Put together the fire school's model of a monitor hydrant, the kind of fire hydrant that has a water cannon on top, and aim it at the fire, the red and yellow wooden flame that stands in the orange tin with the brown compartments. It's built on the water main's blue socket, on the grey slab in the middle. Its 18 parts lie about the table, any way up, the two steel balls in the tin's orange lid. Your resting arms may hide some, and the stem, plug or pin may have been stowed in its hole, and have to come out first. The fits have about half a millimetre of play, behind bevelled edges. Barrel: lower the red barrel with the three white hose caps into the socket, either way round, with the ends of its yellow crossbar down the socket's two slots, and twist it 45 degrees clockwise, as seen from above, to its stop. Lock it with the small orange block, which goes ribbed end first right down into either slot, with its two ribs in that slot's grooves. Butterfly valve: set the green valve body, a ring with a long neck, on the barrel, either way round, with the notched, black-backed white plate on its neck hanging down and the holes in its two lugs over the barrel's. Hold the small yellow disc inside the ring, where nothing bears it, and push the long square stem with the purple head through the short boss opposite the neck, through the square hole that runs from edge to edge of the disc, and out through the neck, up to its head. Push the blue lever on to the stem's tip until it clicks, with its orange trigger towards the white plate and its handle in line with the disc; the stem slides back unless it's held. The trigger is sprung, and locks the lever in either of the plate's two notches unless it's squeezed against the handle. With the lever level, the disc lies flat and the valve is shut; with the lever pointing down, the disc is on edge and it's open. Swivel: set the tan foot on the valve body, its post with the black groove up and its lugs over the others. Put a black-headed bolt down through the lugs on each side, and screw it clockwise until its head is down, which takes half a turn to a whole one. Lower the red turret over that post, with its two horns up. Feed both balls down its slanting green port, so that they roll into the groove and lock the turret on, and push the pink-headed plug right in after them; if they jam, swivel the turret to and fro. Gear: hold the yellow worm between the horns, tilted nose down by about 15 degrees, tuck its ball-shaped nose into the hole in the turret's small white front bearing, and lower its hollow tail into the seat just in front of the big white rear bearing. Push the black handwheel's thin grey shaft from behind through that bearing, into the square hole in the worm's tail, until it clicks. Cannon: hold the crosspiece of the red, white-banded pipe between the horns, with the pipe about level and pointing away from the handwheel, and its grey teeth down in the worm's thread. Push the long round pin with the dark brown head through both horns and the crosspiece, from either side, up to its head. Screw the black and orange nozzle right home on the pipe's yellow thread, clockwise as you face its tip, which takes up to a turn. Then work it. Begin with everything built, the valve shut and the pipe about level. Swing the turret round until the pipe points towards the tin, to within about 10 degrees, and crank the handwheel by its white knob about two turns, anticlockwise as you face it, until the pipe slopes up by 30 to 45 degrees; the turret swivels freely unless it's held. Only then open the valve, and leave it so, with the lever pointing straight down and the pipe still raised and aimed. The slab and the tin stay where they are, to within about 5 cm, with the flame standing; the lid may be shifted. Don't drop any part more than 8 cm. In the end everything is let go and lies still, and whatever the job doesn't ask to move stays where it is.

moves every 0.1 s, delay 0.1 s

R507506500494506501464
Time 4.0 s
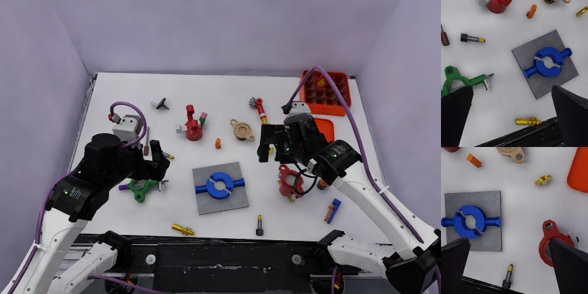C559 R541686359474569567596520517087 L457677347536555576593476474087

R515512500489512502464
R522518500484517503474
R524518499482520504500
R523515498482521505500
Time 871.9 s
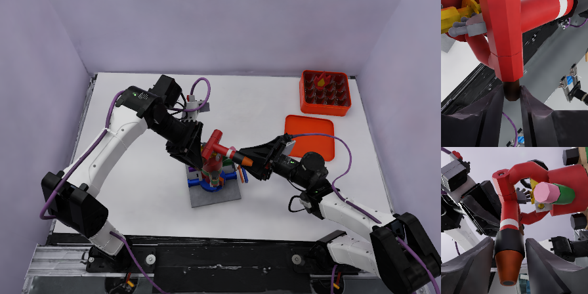C559 R516682352414499550488598482034 L489680344564576490568437462017

L501500489498504499490
L501500489498504499490
L501500489498504499490
R499501499501500499514 L500500495499502500490
R499501499501500499511 L499500500500500500490
R508501498502500499509
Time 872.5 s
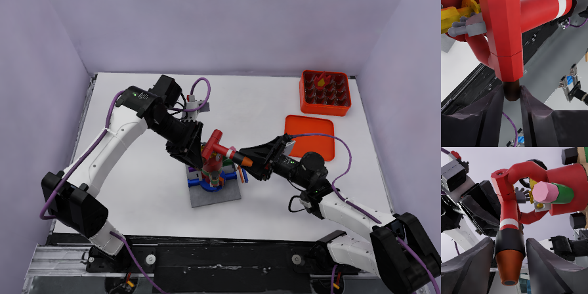C559 R515682352413500550489597481040 L489680344564576490568437462017

R518499498503501500500
R526498497506502498500
R531502497507504495500
R530505497511505489500
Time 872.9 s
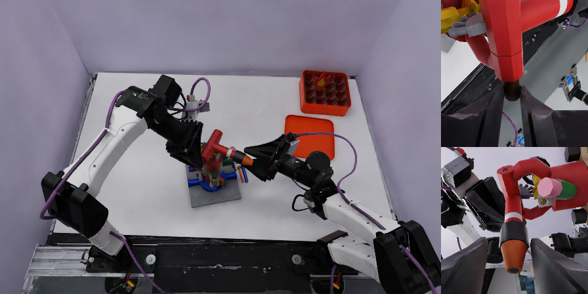C559 R520680351413498549488598484045 L489680344565576490568437462017

R529506499514506485500
R526505503516507481500
R524502506518507479500
R521498509519507478500
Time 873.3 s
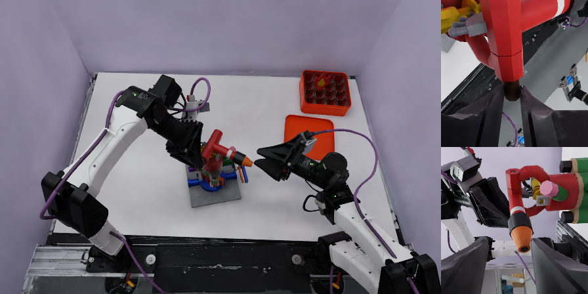C559 R528678351416500554499600497045 L489680344564576490568437462017

R521498511519507477500
R520499512518507476500
R519499513518507475500
R519498513518507474500
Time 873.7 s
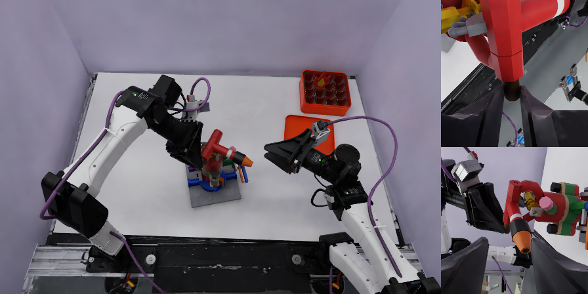C559 R534674353419505559518597516045 L489680344564576490568437462017

R519497513518507474500
R521497515518507474500
R521497516518508473500
R522497517517508473500
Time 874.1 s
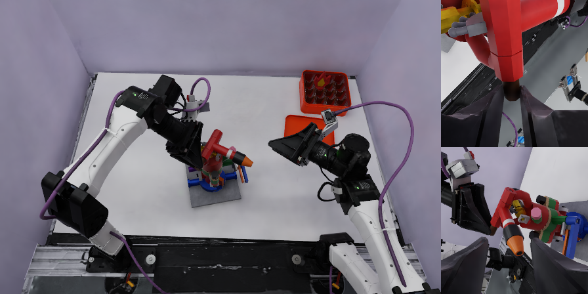C559 R538669355422511562538587533045 L489680344565576490568437462017

R521497518516508472500
R522498520516508472500
R523499521515507472500
R523499520515507471500
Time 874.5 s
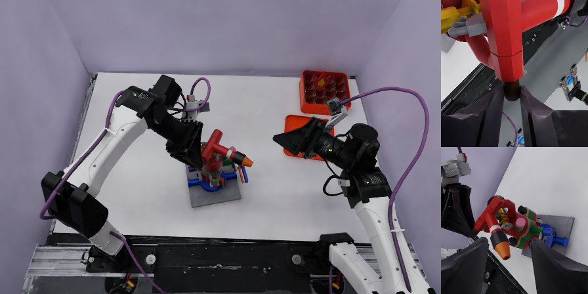C559 R542664358427516566557569545045 L489680344564576490568437462017

R523497520514506471500
R519500516510506478500
R518501515509505479500
R517504514508505481500
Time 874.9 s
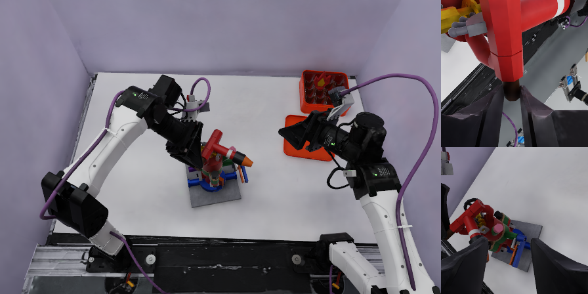C559 R546661361433522571571548552045 L489680344565576490568437462017

R516501515508505481500
R513500513507504485500
R512500512506504486500
R511500511506503486500
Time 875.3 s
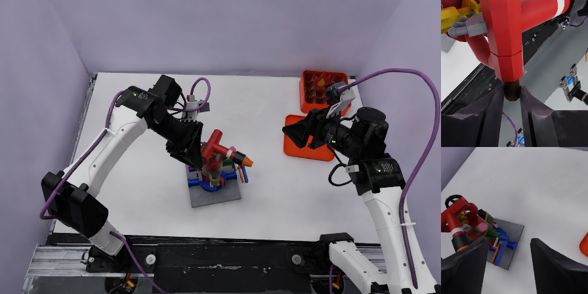C559 R549660363437527573577535553045 L489680344565576490568437462017

R512498512506503485500
R512497512507503484500
R511499511506503487500
R509502509504503490500
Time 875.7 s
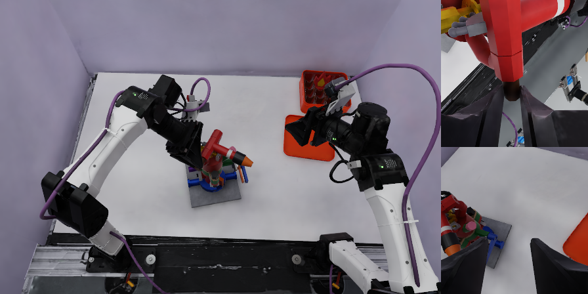C559 R550658365440530574580523555045 L489680344565576490568437462017

R507504508502503494500
R506503508502503495500
R505501507502503497500
R505501507502503497500
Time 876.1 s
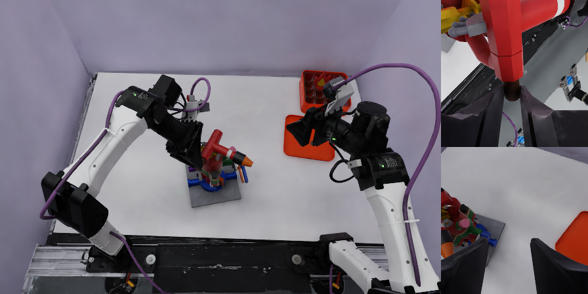C559 R551658365442531575581518556045 L489680344565576490568437462017

R504500506501502498500
R503500505
R501498504
R501498502
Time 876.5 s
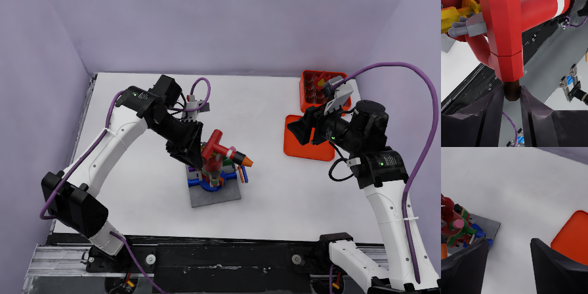C559 R552659366443532576582516554045 L489680344565576490568437462017

R501497501
R500497500
R500497500
R500498500
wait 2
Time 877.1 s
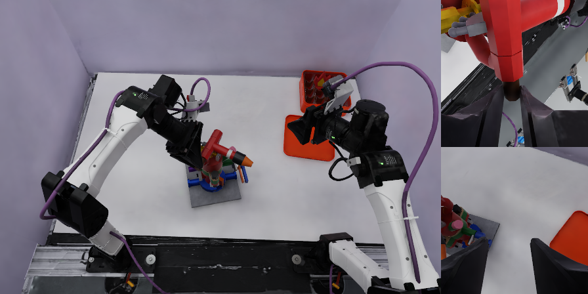C559 R552659367444532576583516554045 L489680344564576490568437462017

hold
hold
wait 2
L503500498500493500508
L506500497500487500500
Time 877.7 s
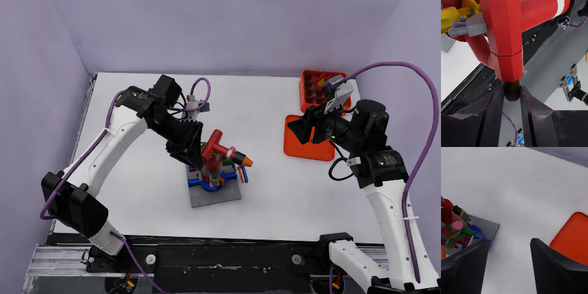C559 R552658367444532576583516554045 L489680344564576490568437462017

L510500496500480500500
L513500496499476501500
L515501496497473501500
L516501497495471500500
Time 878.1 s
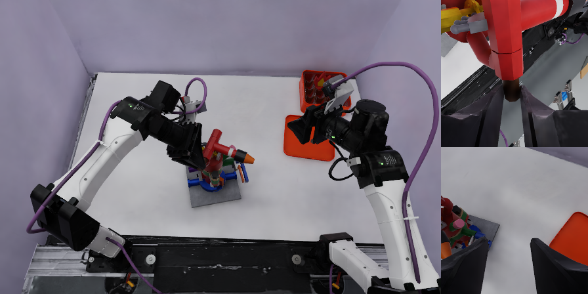C559 R552658367444532576583516554045 L491680343565576503573438470017

L515501500495472500500
L513501503494474499500
L511500505494475499500
L509500507495476499500
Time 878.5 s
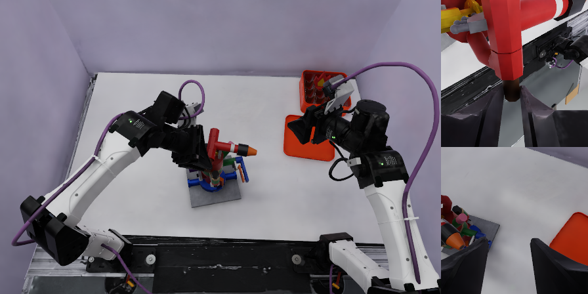C559 R552658367444532576582515554045 L494680343563576516577439484017

L507501504496479499500
L506501502497483499500
L505501500498486499500
L504501499498489499500
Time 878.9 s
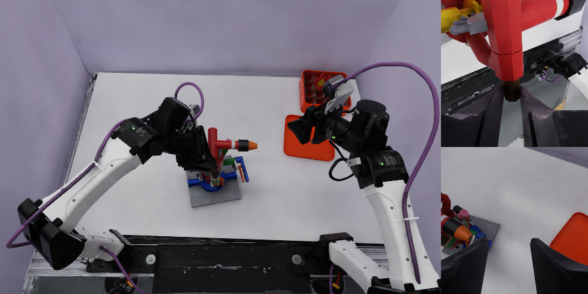C559 R552658367444532576582516555045 L498680343560576524578438499017

L502501499498491499500
L501501499497493499500
L501501499497495499500
L501501499497496499500
